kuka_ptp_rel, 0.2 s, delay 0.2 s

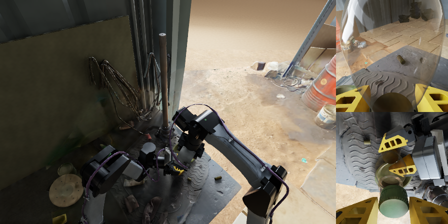R joints 44 108 118 -89 0 -113, 275 -49 233, 13 12 -98, 39 91 17, 27. L joints -33 116 44 60 55 14, 288 -42 106, 2 -99 -12, -100 -1 -8, 40. Camera -95 25 867, 69 2 -73, 4 -100 2

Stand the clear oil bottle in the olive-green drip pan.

R: PTP_REL {A1 0.08, A2 0.15, A3 0.34, A4 -0.29, A5 0.05, A6 -0.08}
R: GRIP(0.0)
L: GRIP(19.8)
